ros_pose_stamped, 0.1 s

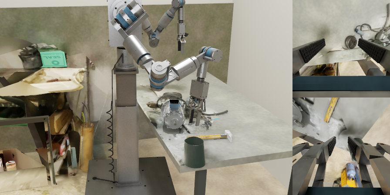R 320 -444 154, -11 -7 -99, 56 -83 -1, 36. L 411 400 324, 3 -2 -100, 2 -100 2, 93. Base. Camera -74 -1976 857, 9 93 -34, 100 -10 0
right_pose: {position: {x: 0.3203, y: -0.4444, z: 0.1539}, orientation: {x: 0.953, y: 0.295, z: -0.065, w: 0.017}}
right_gripper: {position: 0.0364}
left_pose: {position: {x: 0.4112, y: 0.4005, z: 0.3238}, orientation: {x: 1.000, y: 0.011, z: 0.014, w: 0.011}}
left_gripper: {position: 0.0925}
base: {forward: 0.0000, left: 0.0000, turn_left: 0.000}

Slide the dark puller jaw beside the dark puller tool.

right_pose: {position: {x: 0.3340, y: -0.3872, z: 0.1549}, orientation: {x: 0.946, y: 0.316, z: -0.064, w: 0.017}}
right_gripper: {position: 0.0387}
left_pose: {position: {x: 0.4113, y: 0.4004, z: 0.3238}, orientation: {x: 1.000, y: 0.012, z: 0.013, w: 0.011}}
